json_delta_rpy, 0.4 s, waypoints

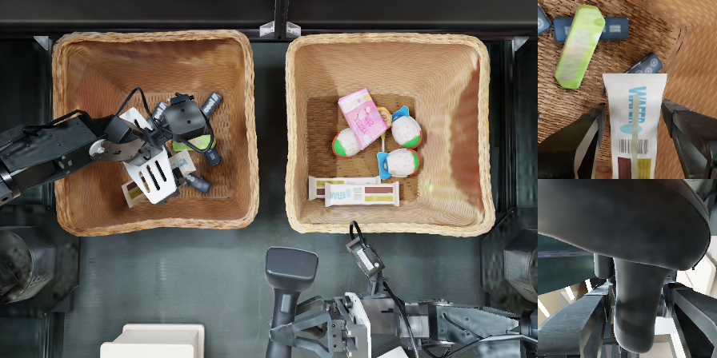R -54 8 240, -1 100 -2, 0 -2 -100, 38. L 165 182 82, -10 -29 -95, -84 -49 24, 43. Camera 115 20 801, 5 0 -100, 1 -100 0

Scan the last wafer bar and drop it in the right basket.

{"right": {"rotation": {"roll": 0.1, "pitch": -0.1, "yaw": 0.0}, "grip": 0.00}, "left": {"position": {"x": -13.9, "y": -106.0, "z": 131.8}, "rotation": {"roll": -14.7, "pitch": -7.6, "yaw": -15.9}, "grip": 0.51}}
